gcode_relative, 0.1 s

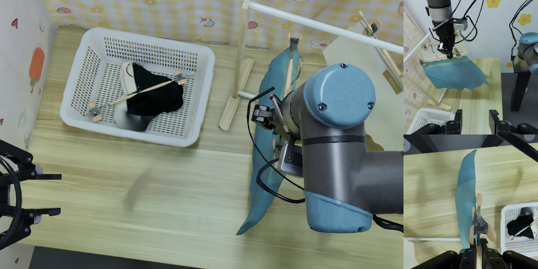R 404 -64 422, 17 9 -98, 13 99 11, 8. L 217 255 596, 23 -62 -75, -97 -13 -20, 39. Camera 124 40 1255, 29 4 -96, 12 -99 0

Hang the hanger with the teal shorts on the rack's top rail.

T1 G91 G1 X7.6 Y-11.0 Z-3.5 A0.3 B-1.6 C3.1 S0.0
T2 G91 G1 X0.0 Y0.0 Z0.0 A0.0 B0.0 C0.0 S40.2
